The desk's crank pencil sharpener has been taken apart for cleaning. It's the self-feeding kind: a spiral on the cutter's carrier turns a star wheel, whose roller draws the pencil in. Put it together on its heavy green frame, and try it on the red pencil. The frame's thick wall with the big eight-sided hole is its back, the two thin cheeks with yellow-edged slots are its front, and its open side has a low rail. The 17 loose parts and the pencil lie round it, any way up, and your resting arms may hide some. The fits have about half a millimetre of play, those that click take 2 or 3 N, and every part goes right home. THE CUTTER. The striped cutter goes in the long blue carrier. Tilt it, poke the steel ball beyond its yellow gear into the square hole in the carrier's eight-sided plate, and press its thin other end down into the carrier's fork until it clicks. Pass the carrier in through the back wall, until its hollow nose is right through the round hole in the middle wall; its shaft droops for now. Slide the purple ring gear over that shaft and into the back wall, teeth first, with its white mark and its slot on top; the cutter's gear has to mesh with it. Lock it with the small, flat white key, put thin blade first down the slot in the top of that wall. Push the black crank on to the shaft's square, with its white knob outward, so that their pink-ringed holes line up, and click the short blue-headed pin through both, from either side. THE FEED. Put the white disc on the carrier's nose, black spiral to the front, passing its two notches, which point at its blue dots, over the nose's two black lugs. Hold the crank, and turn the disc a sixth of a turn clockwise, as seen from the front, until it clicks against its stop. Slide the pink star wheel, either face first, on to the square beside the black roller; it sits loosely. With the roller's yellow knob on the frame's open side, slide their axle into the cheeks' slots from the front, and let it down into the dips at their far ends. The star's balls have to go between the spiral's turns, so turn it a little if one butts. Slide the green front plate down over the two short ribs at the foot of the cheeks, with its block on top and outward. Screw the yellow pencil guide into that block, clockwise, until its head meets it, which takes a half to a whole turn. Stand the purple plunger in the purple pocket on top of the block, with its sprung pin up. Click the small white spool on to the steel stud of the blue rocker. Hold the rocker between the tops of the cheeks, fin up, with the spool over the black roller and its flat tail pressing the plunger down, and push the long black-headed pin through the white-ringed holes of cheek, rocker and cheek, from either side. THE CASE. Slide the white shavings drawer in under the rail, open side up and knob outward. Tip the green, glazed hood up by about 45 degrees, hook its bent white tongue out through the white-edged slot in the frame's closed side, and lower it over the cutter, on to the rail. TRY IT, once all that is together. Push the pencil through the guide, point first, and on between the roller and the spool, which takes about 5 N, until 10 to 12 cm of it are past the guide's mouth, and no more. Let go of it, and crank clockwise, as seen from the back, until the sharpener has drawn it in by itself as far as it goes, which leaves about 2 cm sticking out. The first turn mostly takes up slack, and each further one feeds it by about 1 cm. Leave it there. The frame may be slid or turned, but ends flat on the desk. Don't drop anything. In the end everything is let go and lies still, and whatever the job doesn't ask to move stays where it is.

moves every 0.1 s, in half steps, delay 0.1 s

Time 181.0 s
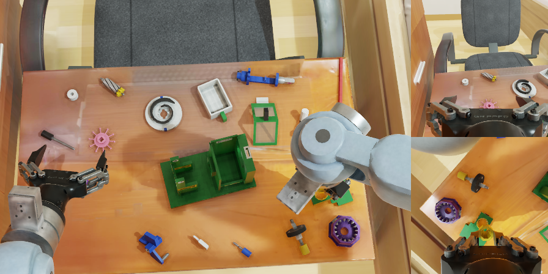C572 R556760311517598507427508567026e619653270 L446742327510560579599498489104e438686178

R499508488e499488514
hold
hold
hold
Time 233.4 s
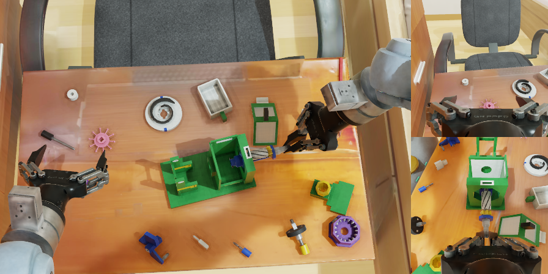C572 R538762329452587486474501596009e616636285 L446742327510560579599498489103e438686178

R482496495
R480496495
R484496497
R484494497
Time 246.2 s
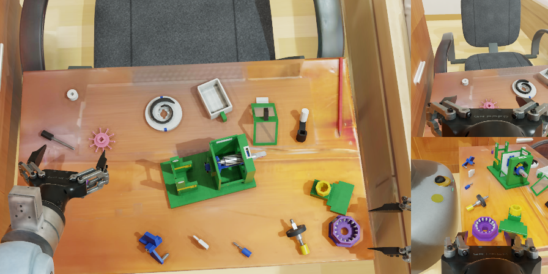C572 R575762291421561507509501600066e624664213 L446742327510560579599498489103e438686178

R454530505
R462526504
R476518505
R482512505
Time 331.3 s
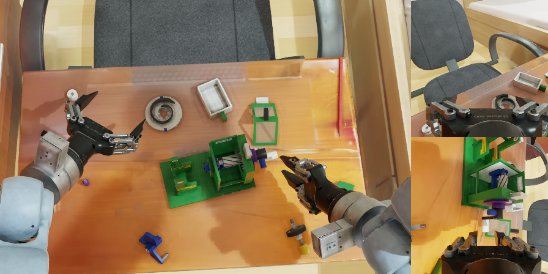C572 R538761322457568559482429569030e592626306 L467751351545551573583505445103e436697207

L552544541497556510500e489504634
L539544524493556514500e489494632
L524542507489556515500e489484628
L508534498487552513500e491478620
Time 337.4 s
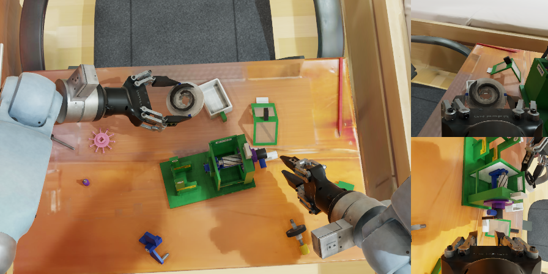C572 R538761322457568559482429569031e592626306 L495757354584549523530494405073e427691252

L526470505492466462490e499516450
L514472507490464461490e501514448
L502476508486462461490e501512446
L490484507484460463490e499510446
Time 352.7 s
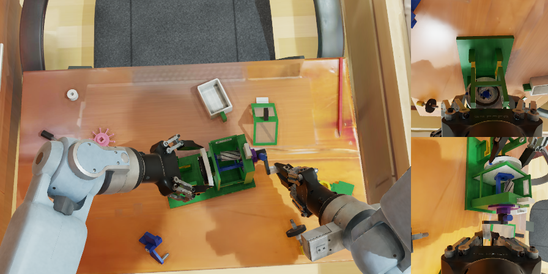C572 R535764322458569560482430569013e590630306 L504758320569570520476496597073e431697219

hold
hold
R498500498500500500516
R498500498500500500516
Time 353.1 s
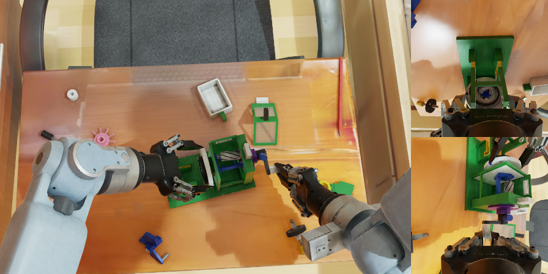C572 R535764322458569559482430569014e591630305 L504758320569570520476496597073e431697219

R500500500500500500512
R510502505
R510502505
R510502505
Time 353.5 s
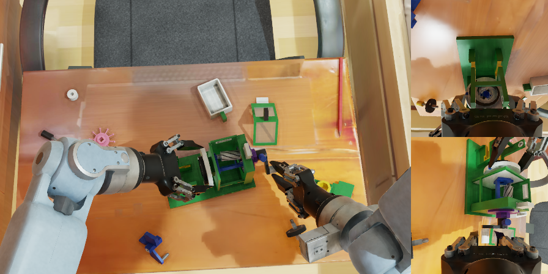C572 R533764321457569559483430569028e591630306 L504758320569570520476496597073e431697219

R508502502
R504500502
hold
hold
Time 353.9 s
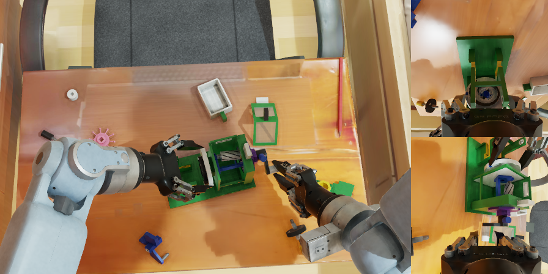C572 R534764321458569559482430569028e591630305 L504758320569570520476496597073e431697219

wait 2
L500500500500500500517
L500500500500500500517
L500500498500500500514
hold
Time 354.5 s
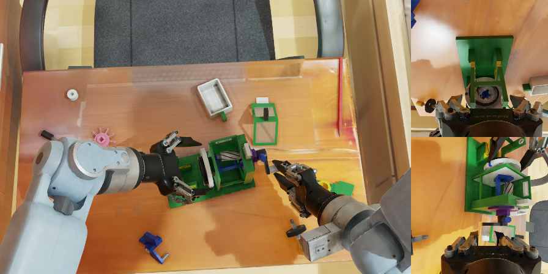C572 R534764321458569559482430569028e591630305 L504758321569570520476495597087e431697219

hold
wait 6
R509488488
R517476477
R520468467498502502500
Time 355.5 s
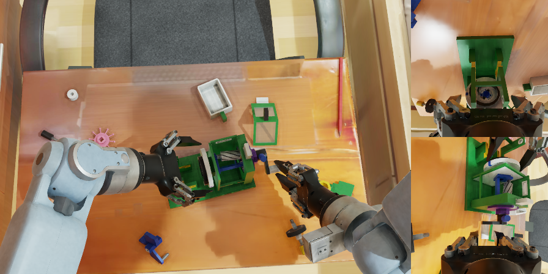C572 R536762320458569559482430569028e592629305 L504758320569570520476495597089e431697218

R518464465
R516470461491514510500
R512480459487526517500
R506486458485532521500e556512463
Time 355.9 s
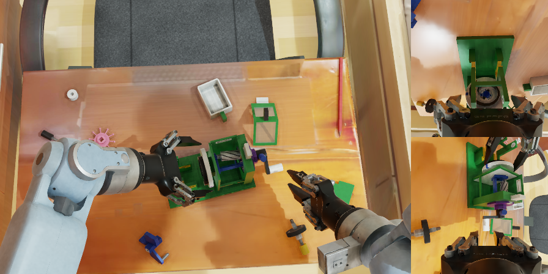C572 R540757314460569560490432572028e598625302 L504758320569570520476495597089e431697218

R504490458483532523500e556514461
R504492458483532523500
R504492460485530521500
R504494460485530521500
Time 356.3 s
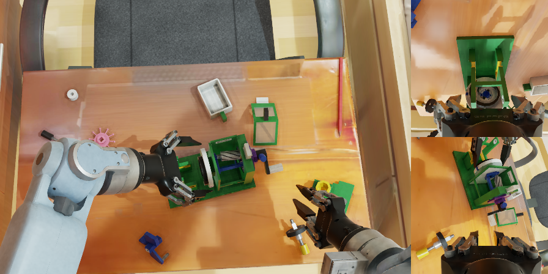C572 R542755306463570561517441579028e608627295 L504758320569570520476495597089e431697218

R506496460485532521500
R506498460485532521500
R504498460485530521500e538516458
R506498462485530521500e538514456
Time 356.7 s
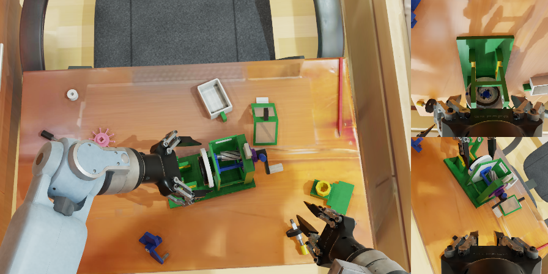C572 R544754299467572561542453578028e615630289 L504758320569570520476495597089e431697218

R508500460483532521500
R506504460483532521500
R504506460485530521500
R506512460485530521500
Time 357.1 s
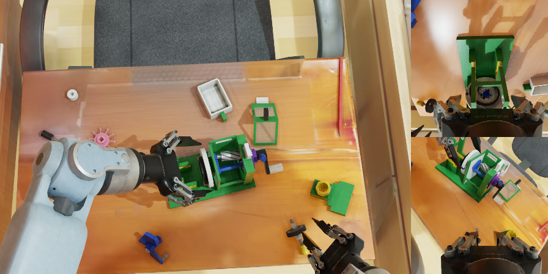C572 R547755292470574560565470570028e621633281 L504758320569570520476495597089e431697218

R508516460485530519500
R506520464485528519500
R506522470487524515500e514522469
R507520478491520512500e512520471
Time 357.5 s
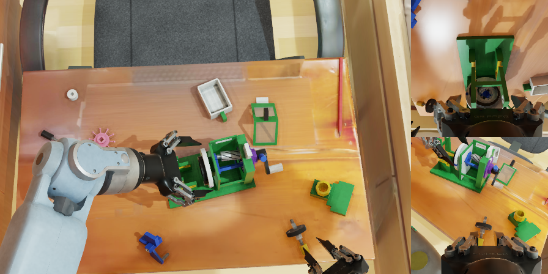C572 R548758284472576558581487557028e623637276 L504758320569570520476495597089e431697218

R507518482493516510500
R505516486494512508500
R505514490496510506500
R502512492496510506500
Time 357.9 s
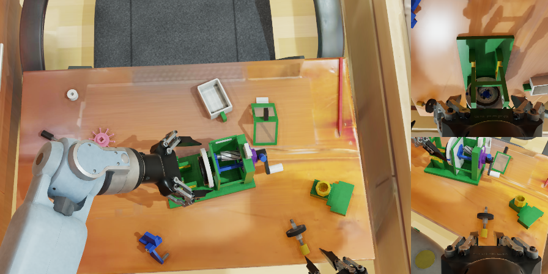C572 R549761281473577557587495549028e625640272 L504758320569570520476495597089e431697218

R503512490496508506500
R501510490498508506500e511510475
R503510490498508506500e514508471
R502508494
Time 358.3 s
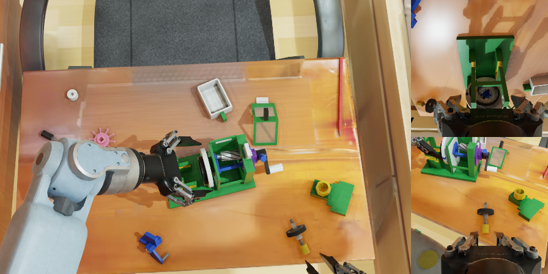C572 R550763279473578557590499544028e625642270 L504758320569570520476495597089e431697218

hold
hold
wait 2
R493518514
R486536527
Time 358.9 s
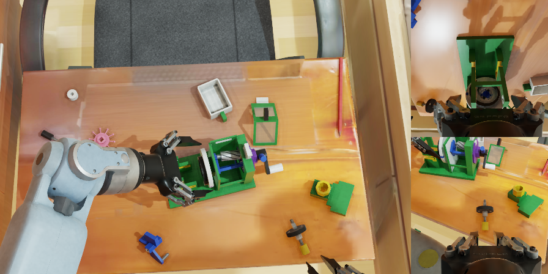C572 R550765279473578557591501542028e626643268 L504758320569570520476495597089e431697218

R486538533
R490534528500498498500e492520496
R493524518e501514486
R497516512
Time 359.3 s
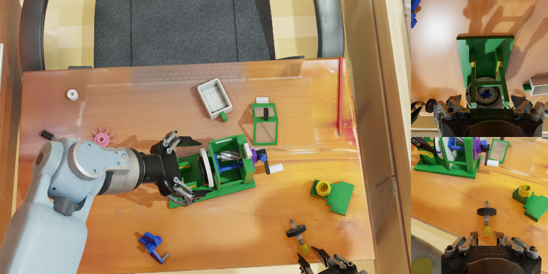C572 R547771284473578556590501543028e623647270 L504758320569570520476495597089e431697218

R502508504500500500479
R500504502500500500479
R500500500500500500486
R500500500500500500494
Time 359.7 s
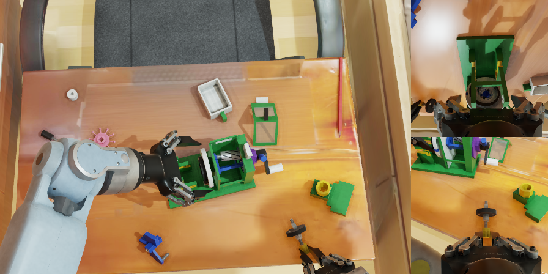C572 R547773285473578556590501543014e623648269 L504758320569570520476495597089e431697218

R500500500500500500494
R500500500500500500494
R500482500
R500466500
R500454500
R498454500e527470477
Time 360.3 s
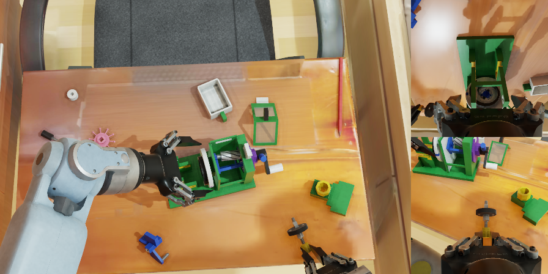C572 R547769285473578556590500543014e625645268 L504758320569570520476495597089e431697218

R498470500e519482481
R496488500
R496498498
hold
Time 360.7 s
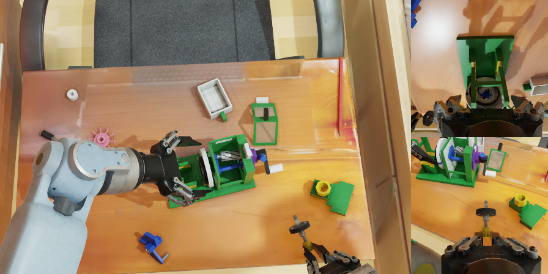C572 R547764285473578556591500542014e628642266 L504758320569570520476495597089e430697218

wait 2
L490474501e492498498
L466416498e474494493
L450368491e459488488
L460380492e463488490
L486438495e482494495
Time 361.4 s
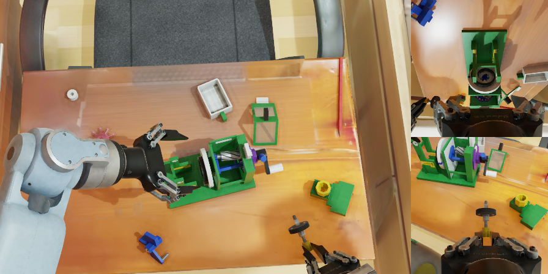C572 R547764285473578556590501543014e628642266 L498742319568570519476497597089e426696217

L498484498
hold
hold
hold
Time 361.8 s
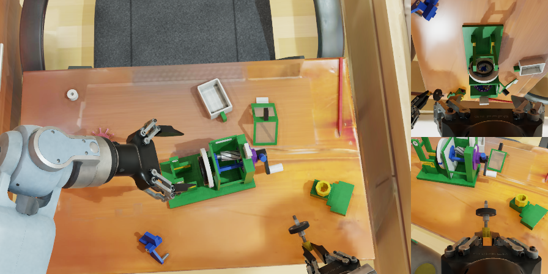C572 R547764285473578556590501543014e628642266 L497737318569570520476495597089e425696216

hold
L444528539495478510500e508502500
L310594600483432525500e528508504
L199646610472398535500e544512504
L295600555479432521500e530508504
L375564511485460509500e522506503
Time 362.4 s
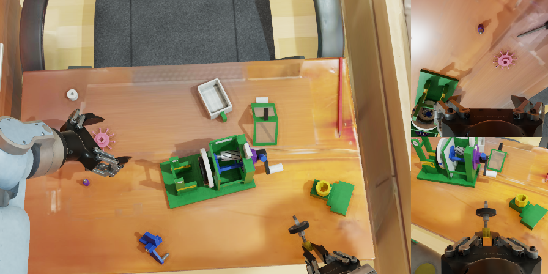C572 R547764285473578556590501543014e628642266 L459755333542583536436498577089e429697217

L444530505494480504500e516504503
L468516502496490502500
hold
L504500502
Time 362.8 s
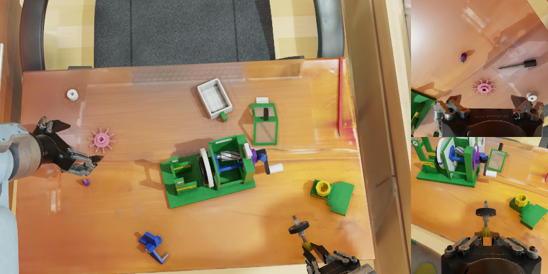C572 R547764285473578556590501543014e628642266 L447761334535586537427500568089e431697217

hold
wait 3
L502500500500500500460
L502500500500500500460
L500500500500500500460
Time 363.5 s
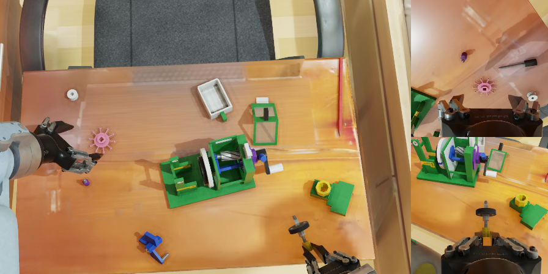C572 R547764285473578556590501543014e628642266 L448761334535586537427500568070e431697217

L500500500500500500463
L500500500500500500475
L500500500500500500486
hold
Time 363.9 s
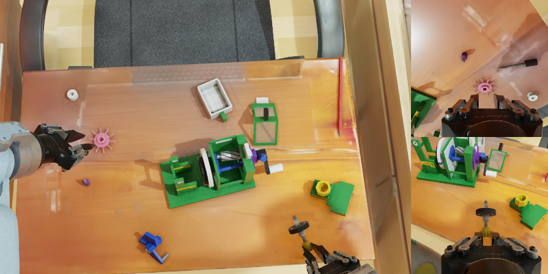C572 R547764285473578556590501543014e628642266 L448761334535586537427500568026e431697217

hold
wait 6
L508520508
L515540515
L519546515
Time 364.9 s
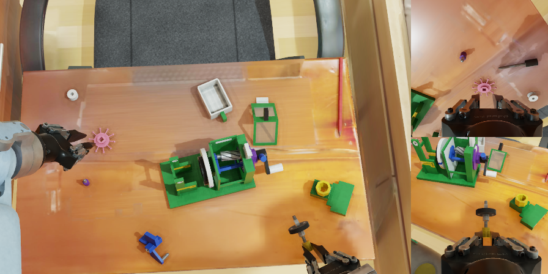C572 R547764285473578556590501543014e628642266 L449763336535586537427500568024e432697218

L515540513
L509526511
L508518508e490498505
L502508504502500500483e486498501
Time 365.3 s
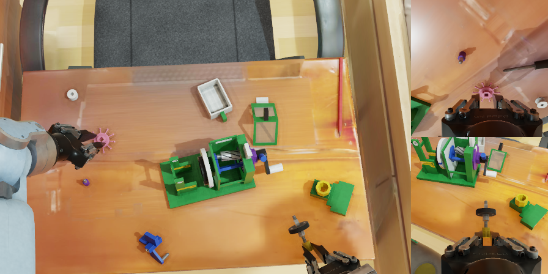C572 R547764285473578556590501543014e628642266 L452770338535586537427501568024e435698221

L496504500500500502483
L494502498500500502489
L496502500500500502493
L496502500500500500493
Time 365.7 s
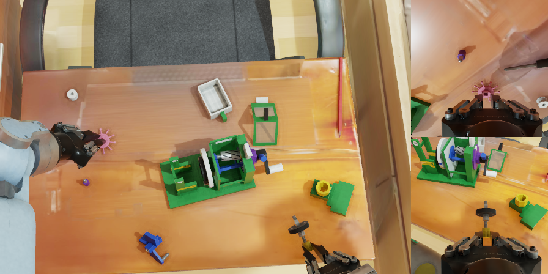C572 R547764285473578556590501543014e628642266 L452770338535586537427500568015e434698221

L496502500500500500493
L496486500
L496468500
L500456500
L502454500
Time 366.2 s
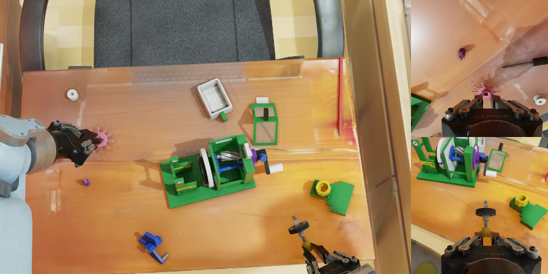C572 R547764285473578556590501543014e628642266 L451767338535586537427501568015e432698221

L502456500
L500456502
L502472502
L502488502
